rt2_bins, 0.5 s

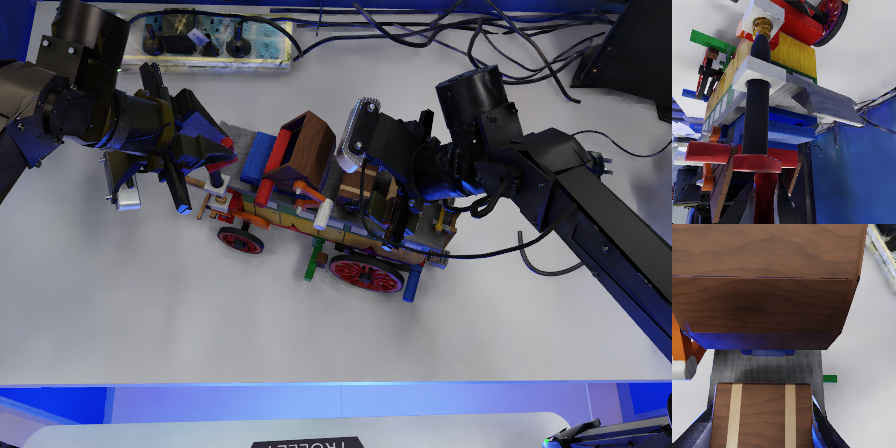R 319 -68 183, 22 67 -71, 95 -32 -1, 50. L 341 79 230, 16 -68 -71, 97 24 -1, 13. Camera -4 10 856, 38 -7 -92, -4 -100 6

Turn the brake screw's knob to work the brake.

0 128 128 128 128 128 128 230 111 129 126 128 128 128 255
